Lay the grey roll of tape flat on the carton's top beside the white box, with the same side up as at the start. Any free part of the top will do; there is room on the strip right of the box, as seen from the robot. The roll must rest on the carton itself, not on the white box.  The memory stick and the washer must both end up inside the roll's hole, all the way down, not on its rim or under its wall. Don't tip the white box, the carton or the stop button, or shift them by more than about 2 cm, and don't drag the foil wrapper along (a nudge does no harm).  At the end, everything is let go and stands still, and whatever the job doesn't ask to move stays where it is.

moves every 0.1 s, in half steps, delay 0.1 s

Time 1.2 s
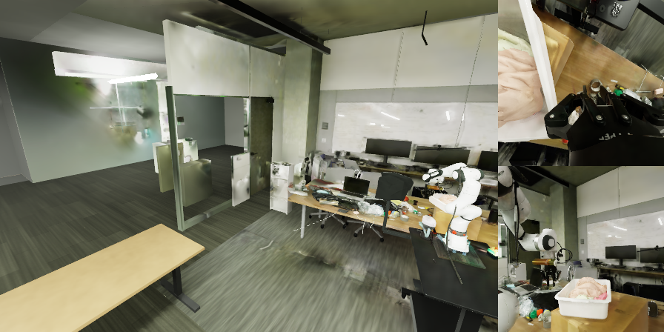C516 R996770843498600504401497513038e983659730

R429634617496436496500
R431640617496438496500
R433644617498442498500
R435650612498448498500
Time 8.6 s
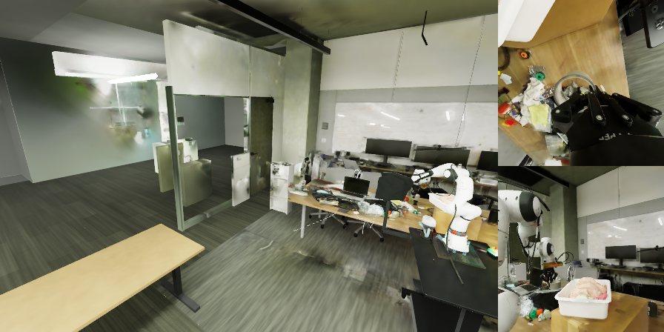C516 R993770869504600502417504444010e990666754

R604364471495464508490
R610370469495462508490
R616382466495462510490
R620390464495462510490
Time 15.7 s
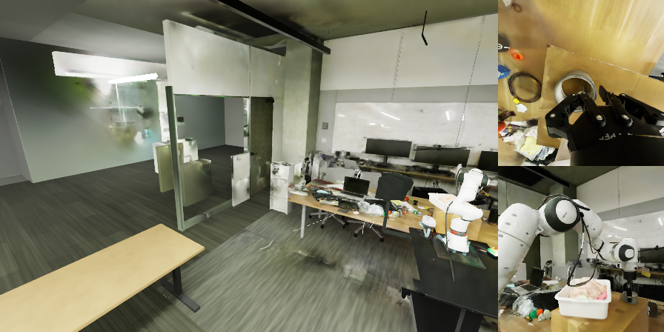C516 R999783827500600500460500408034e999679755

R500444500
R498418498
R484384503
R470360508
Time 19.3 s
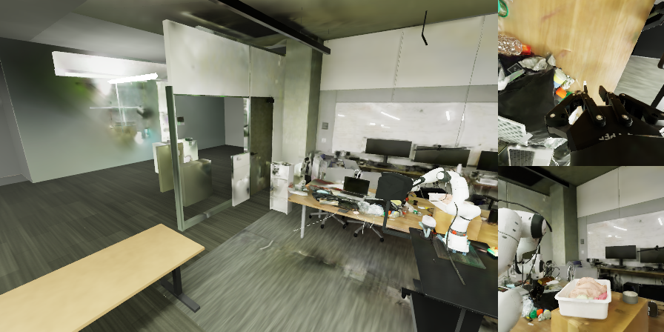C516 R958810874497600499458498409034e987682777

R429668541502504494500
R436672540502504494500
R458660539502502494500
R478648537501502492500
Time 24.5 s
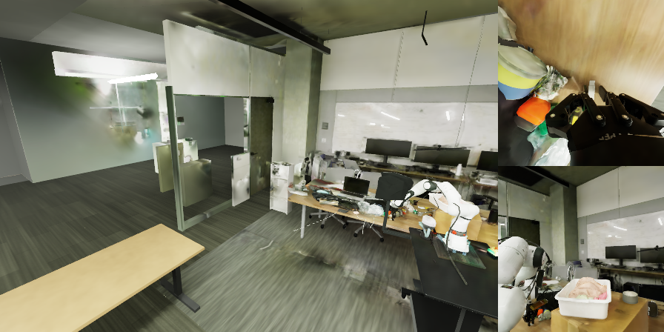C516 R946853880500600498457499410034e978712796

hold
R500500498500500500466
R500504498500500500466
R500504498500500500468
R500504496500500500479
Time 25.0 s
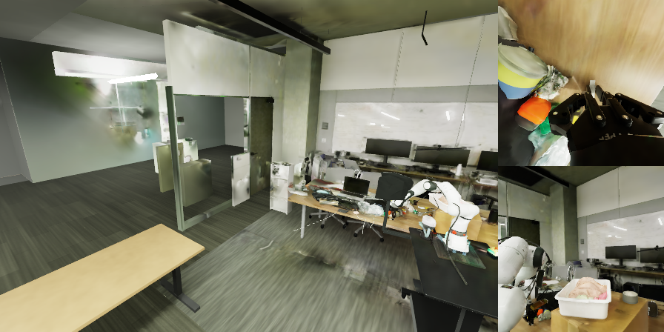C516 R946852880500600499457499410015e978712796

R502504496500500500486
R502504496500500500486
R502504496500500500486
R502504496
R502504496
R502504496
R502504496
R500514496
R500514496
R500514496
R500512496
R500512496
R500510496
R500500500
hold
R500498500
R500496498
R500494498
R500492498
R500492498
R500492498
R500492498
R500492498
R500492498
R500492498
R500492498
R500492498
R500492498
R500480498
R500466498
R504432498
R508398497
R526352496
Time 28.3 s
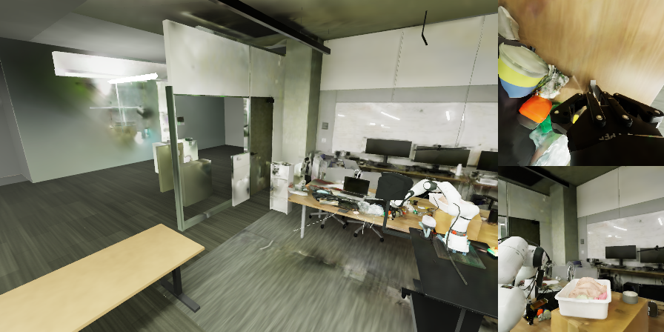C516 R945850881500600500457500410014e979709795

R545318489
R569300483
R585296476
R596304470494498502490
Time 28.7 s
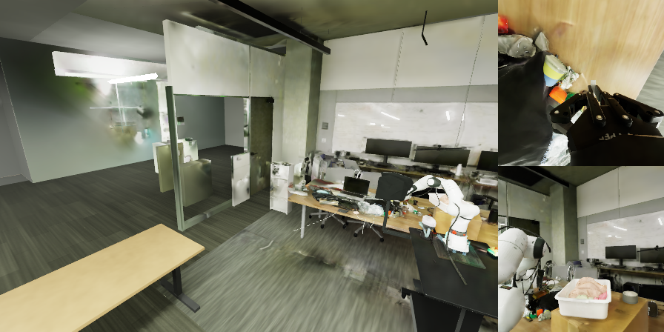C516 R953827885502600501456502410014e983697789

R600314465494496504490
R604324463494496504490
R606330461494496504490
R610334461494496504490
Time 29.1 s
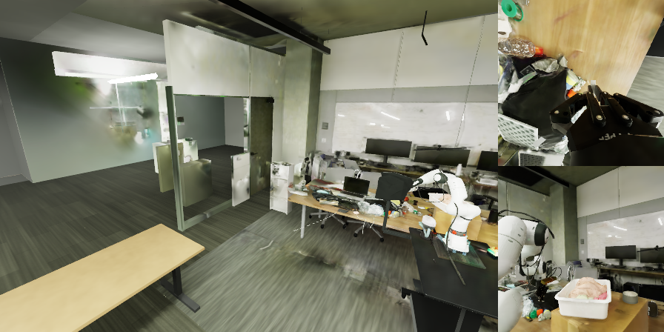C516 R971803885503600501456502410014e989684779

R610338461494496504490
R612344461494494506490
R614348460496494506490
R616354460496494506490
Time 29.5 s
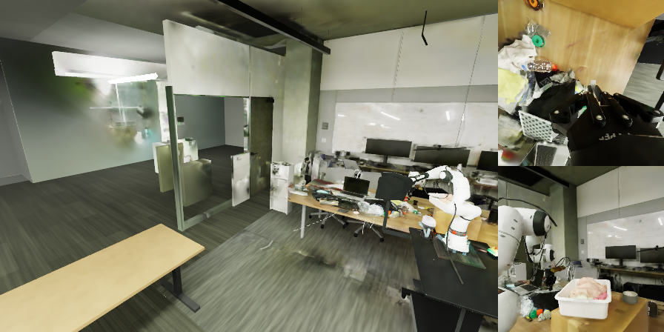C516 R991782882503600500456502410014e994675769

R618356462497494508490
R622362464497494508490
R624366464499494508490
R628374462499494508490
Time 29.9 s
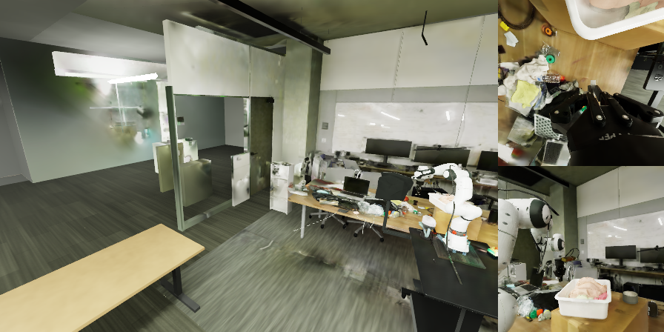C516 R999766879504600500456501410014e997671762

R629382457499494510490
R631390453499492510490
R633396453501492510490
R635406449501492510490
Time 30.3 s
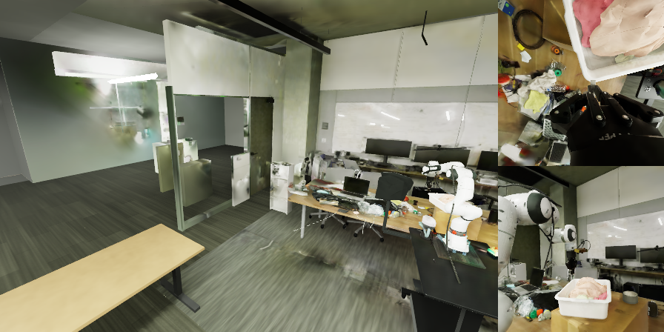C516 R999751872505600499456501410014e999669757

R635412447501492510490
R637424443501492510490
R639432443503492512490
R641446443503492512490
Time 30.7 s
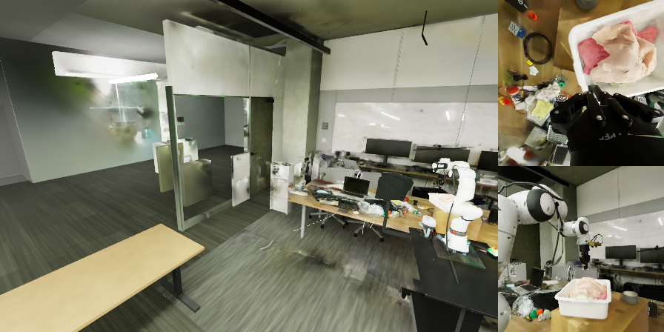C516 R999741862505600498457501410014e999669755

R643458445503492512490
R643476447503492512490
R643490449503492512490
R641508449505492512490
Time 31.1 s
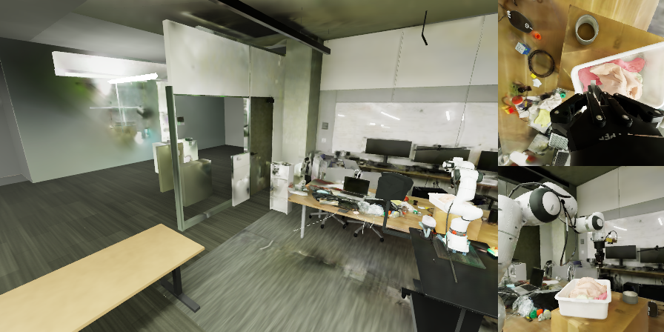C516 R999739851505600497457500410014e999671755

R639522449505492512490
R631542451505492512490
R625558456507492510490
R608580465509492509490
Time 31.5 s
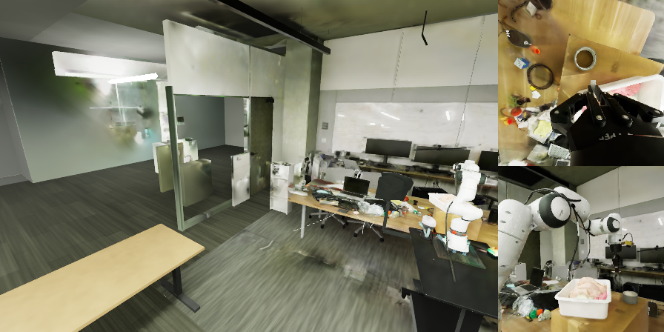C516 R999747839503600495457497410014e999677756

R597596476511494507490
R566600494510494505490
R539598507510494505490
R513572517510494505490
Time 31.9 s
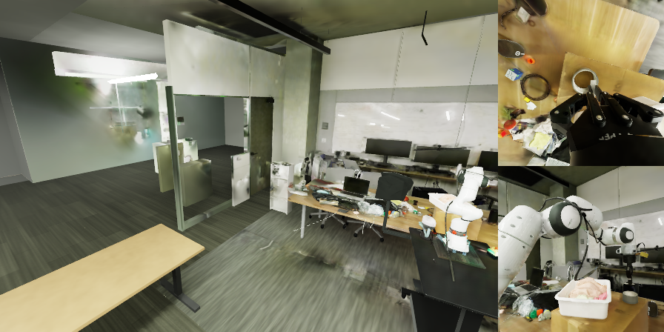C516 R999765833502600495457496410014e999683757

R497548520510494503490
R491514519510494503490
R489492515510494503490
R489480515510494503490
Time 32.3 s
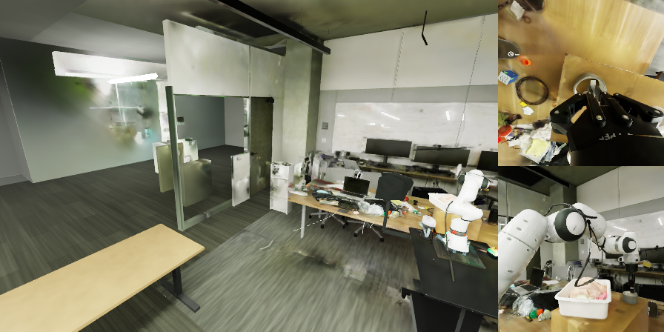C516 R999774834501600495458496410014e999686759

R489478515510494503490
R489478515510494503490
R489478515510494503490
R489478511508496503490
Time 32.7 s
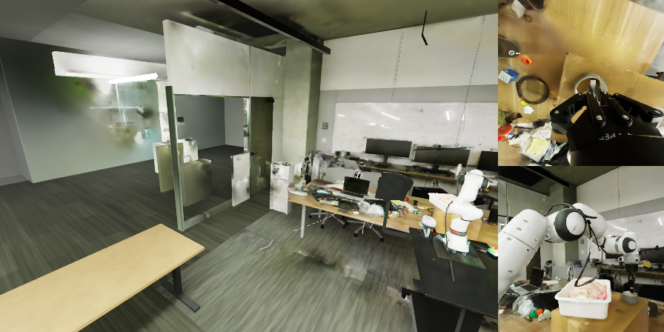C516 R999773835501600497459498409014e999686759

R490482505506498502490
R494490500
R496498496
R498504496
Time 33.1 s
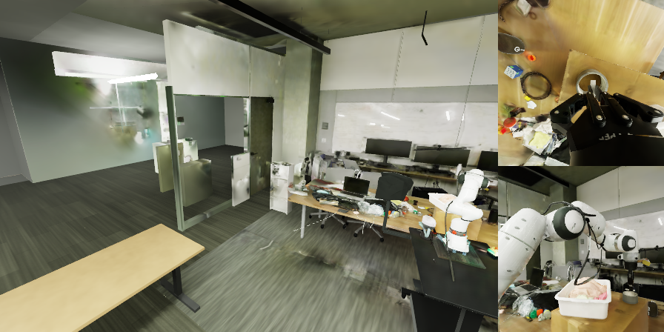C516 R999770836500600500460500408014e999685758

R498506496
R500504498
hold
hold
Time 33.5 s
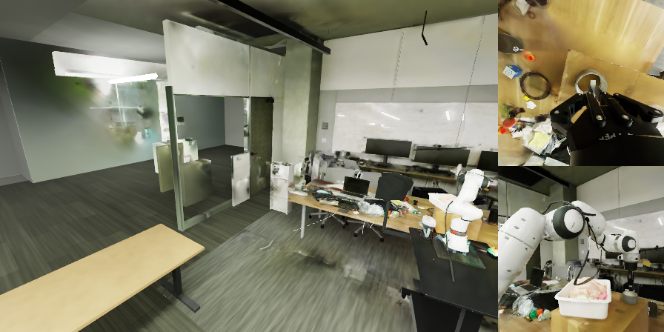C516 R999771835500600500460500408014e999684758

hold
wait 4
R500518500
R500534498
R500546500
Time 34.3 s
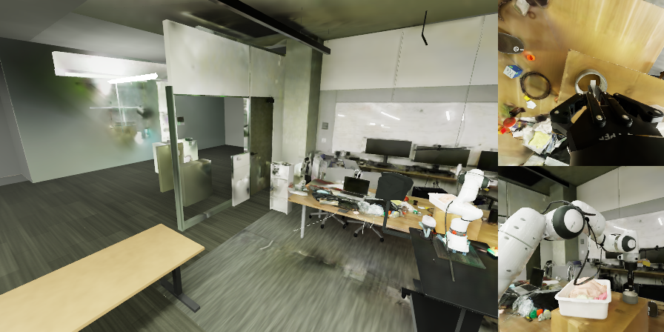C516 R999772835500600500460500408014e999684758

R502552500
R502552502
R504550502
R506546502
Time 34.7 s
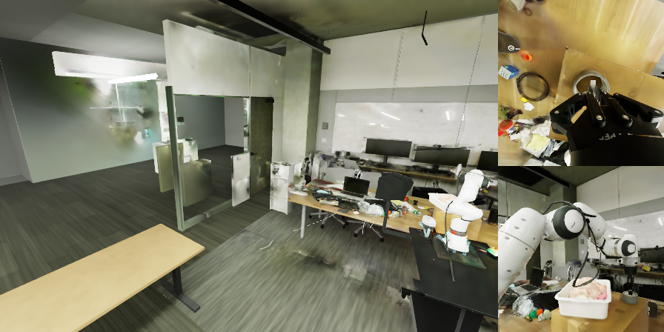C516 R999779835500600500460500408014e999685758

R506542502
R506530504
R506520504
R506512506
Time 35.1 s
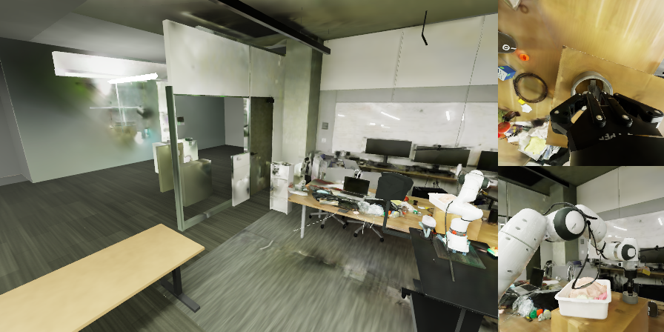C516 R999783834500600500460500409014e999685758

R508508505
R508508505
R508508505
R506508506
R506506506
R506504504
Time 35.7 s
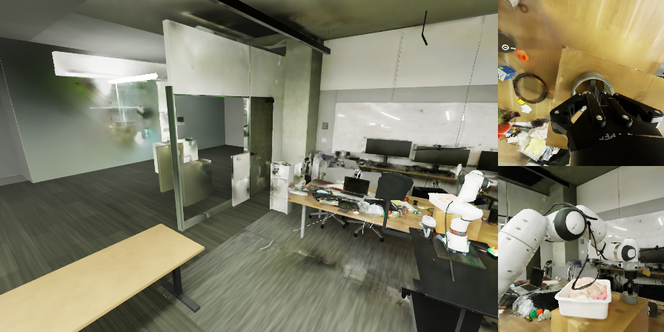C516 R999784834500600500460500408014e999686758

R506500504
R506498504
R504496502
hold
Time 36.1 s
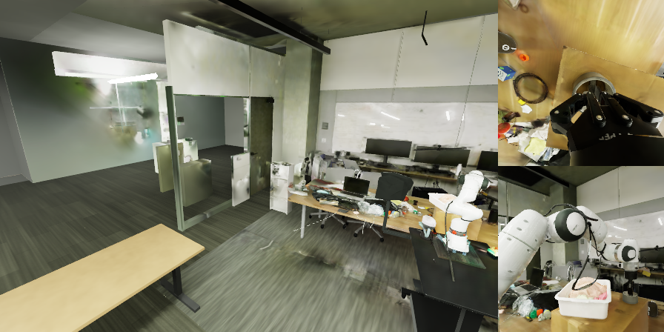C516 R999784835500600500460500409014e999686759

hold
hold
hold
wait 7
R500500498498500500521
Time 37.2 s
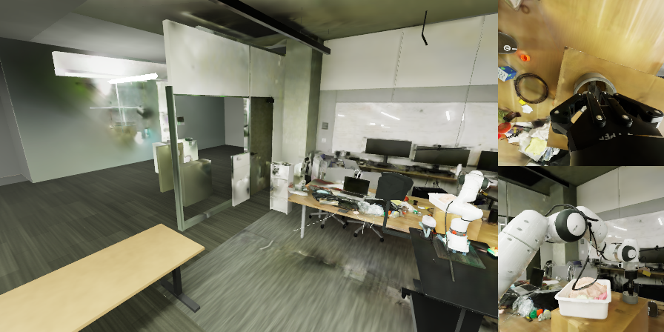C516 R999784835500600500460500408014e999687759

R500500498498500500521
R500498500500500500521
R500498500500500500512
R500486500
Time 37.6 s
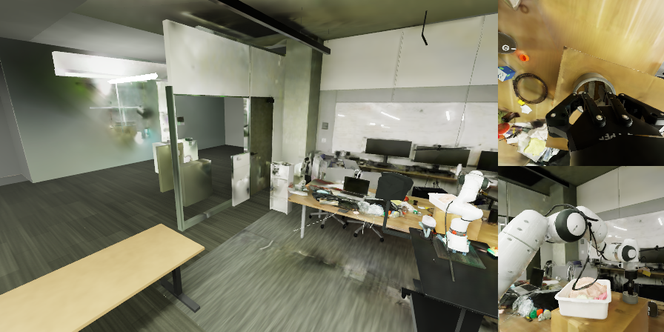C516 R999784835500600500460500408035e999687759

R500474500
R500444500
R498416500
R484382497
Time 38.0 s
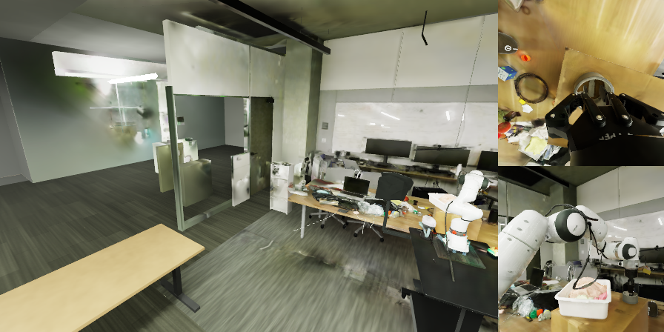C516 R999779835500600499460499408035e999685758

R470358494
R435350490
R409352488502502502500
R375368488502500502500
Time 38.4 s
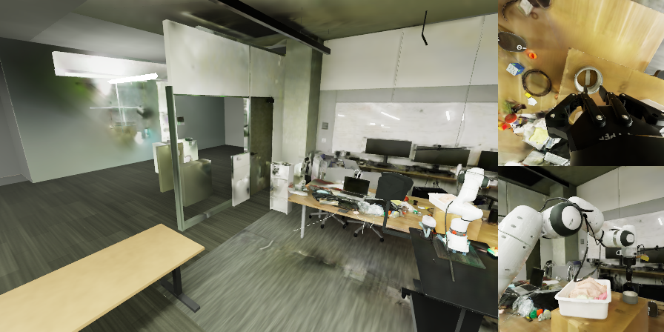C516 R999758835500600500461500408035e999680755

R351384486500500504500
R329408487500496506500
R317424488502492506500
R309442490505488508500
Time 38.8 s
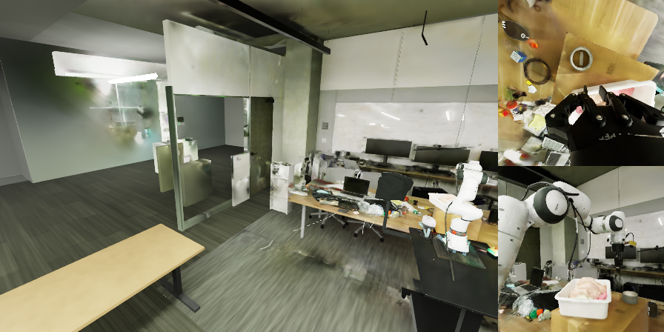C516 R999740836499600499466499406035e999670749

R303454493505484508500
R300472499505480510500
R300484503505476510500
R300500509505472510500
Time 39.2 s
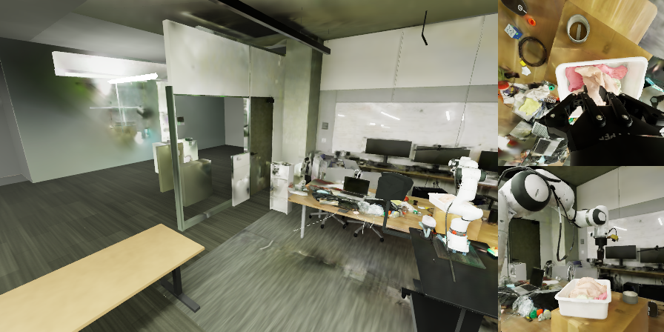C516 R999733839497600499477498403035e999663743

R304510511505468510500
R308526509505464512500
R312536506505462512500
R320550500505460512500
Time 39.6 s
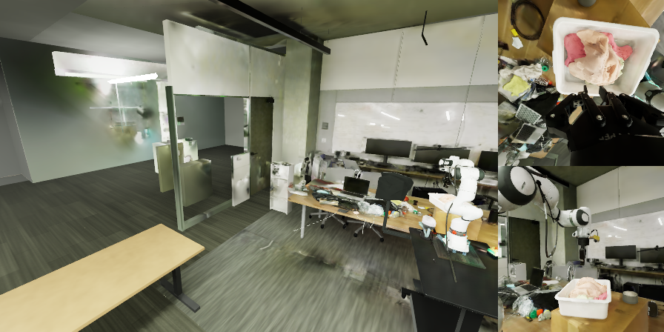C516 R999734843493600497495497400035e994660738

R323562498507458512500
R333576487509458511500
R338586479509458511500
R351598460509460509500
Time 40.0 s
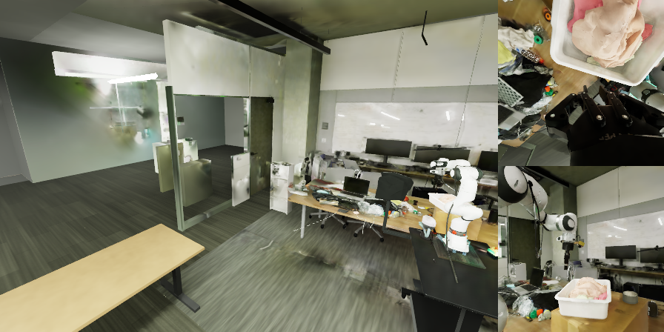C516 R999743844489599493519495402035e988659735

R360606445507460510500
R375616424507462510500
R386620409507464510500
R401624396509466509500
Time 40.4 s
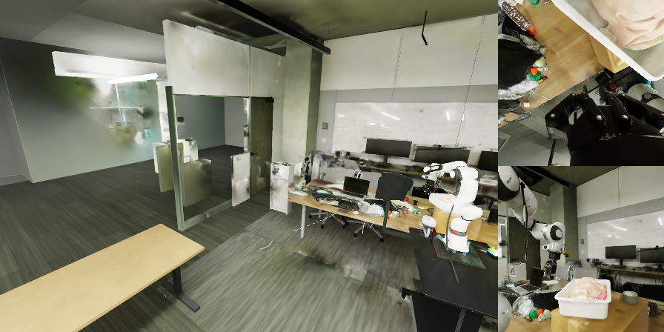C516 R996758836486598488541495409035e983659731

R412624385509468507500
R424624377509472507500
R431624370509474507500
R439624368508480505500
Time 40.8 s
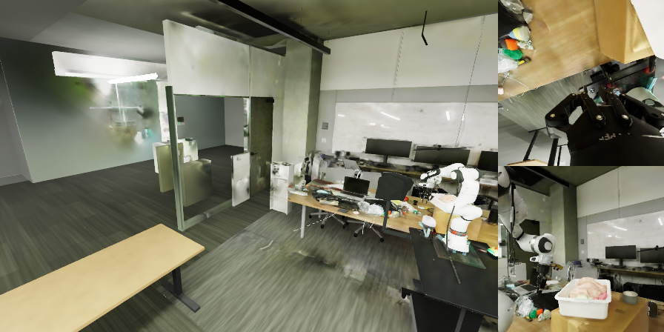C516 R984774823484598484555496417035e979658726

R447624367508484505500
R456620373508488503500
R464614378508492503500
R473602394510498501500
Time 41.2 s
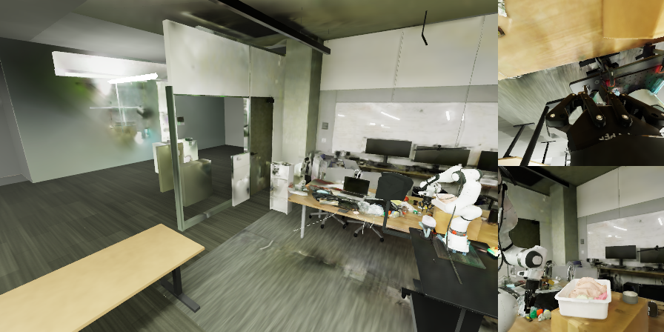C516 R973794803483597481565496424035e976658720

R482592405510502501500
R489580419510504499500
R493572426508504499500
R498566438508506499500
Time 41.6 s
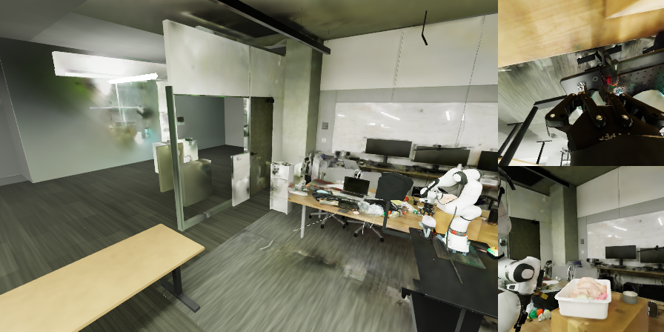C516 R969805791482597481567498425035e975658719

R498562446508506499500
R503560452506506500500
R503558456506506500500e518498535
R505558462506506500500
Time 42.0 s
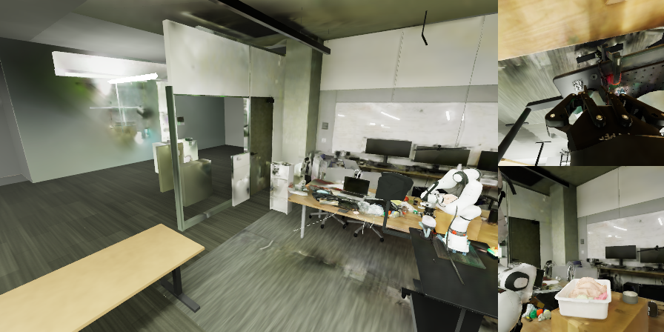C516 R966813784482597482567498426035e976658722

R508558463506506500500
R512560469504506498500
R516562473504506498500
R519560481504506498500
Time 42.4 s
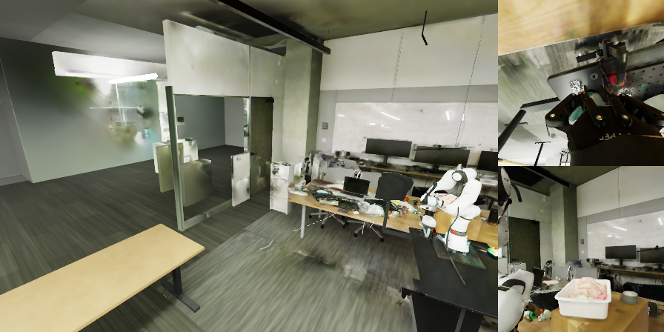C516 R965819781481597483567500426035e978659729

R521556485504506498500
R523542488502506496500
R522528493502506496500
R520516499504506498500
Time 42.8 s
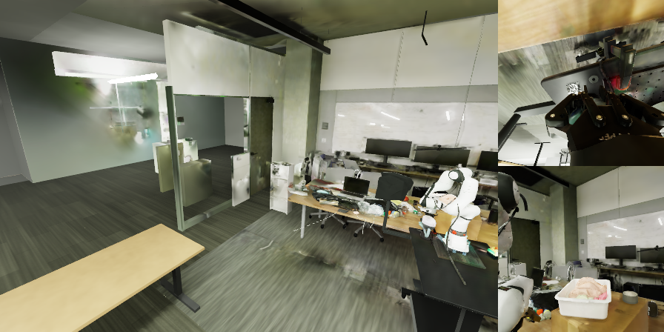C516 R965825779481597482567499426035e978660737

R522510501506506498500
R522508499506506496500
R524508498506506496500
R522506493504506496500
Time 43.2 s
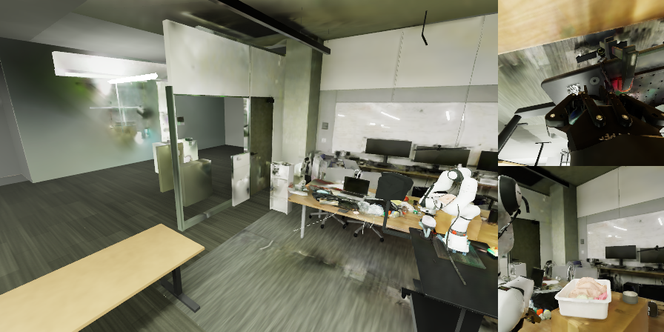C516 R965826780481597484566500425035e979661739

R515506491
R511502491
R506500494
hold
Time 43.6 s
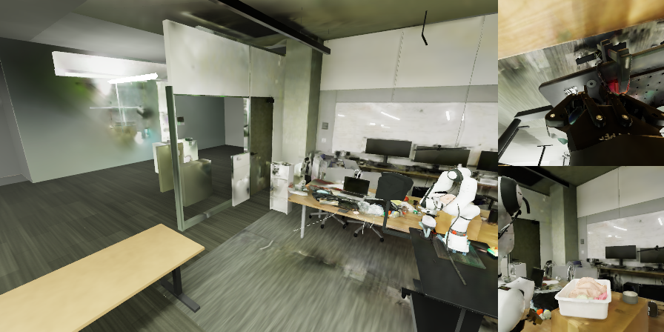C516 R967827779482597485564500423035e979661740

hold
hold
R498496502
R498496502
R498496502
R498496502
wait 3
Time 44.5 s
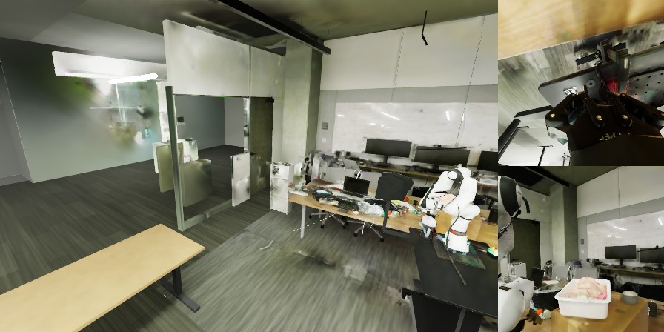C516 R967826779482597485564500423035e979661739

hold
hold
hold
R498506496498502500465
R498512496498506502465
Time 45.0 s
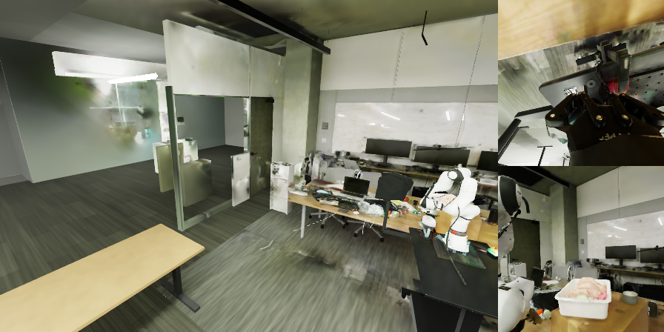C516 R967826779482597485564500424032e979661739

R496518498498510502468
R496518498498508502478
R498524500498506500488
R498528504498506500500
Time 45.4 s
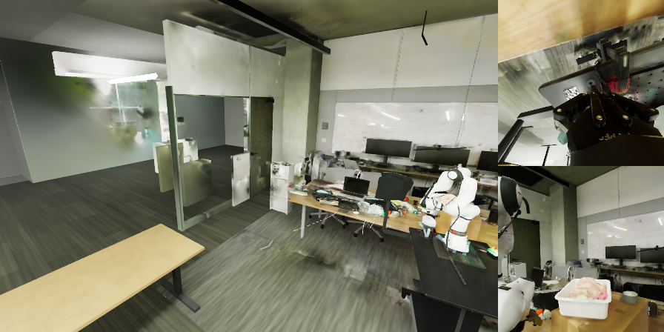C516 R967827778480597485561500421000e979661740

R498526506
R497524510
R497524512
R497520512
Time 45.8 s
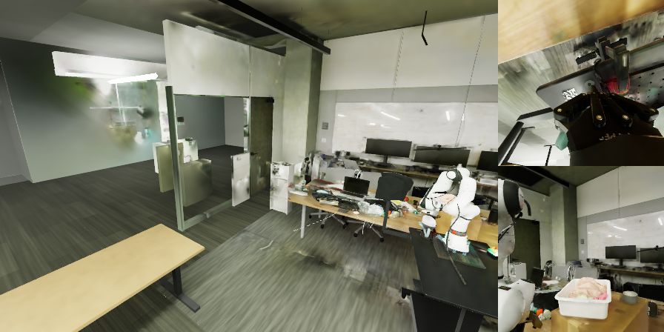C516 R967829777480597485559500420000e979662743

R497518512
R499516512
R501514514
R501512514
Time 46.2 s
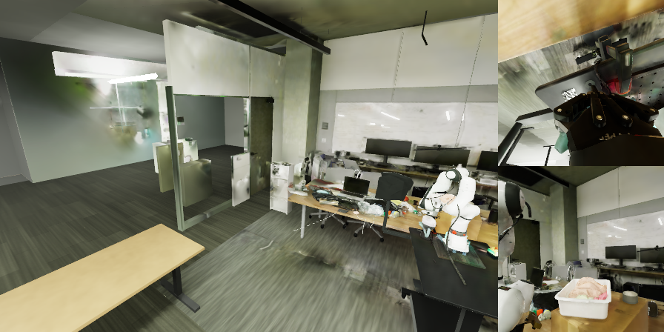C516 R967829777481597485560499420000e979662745

R501512514
R501512512
R499510508
R498506504
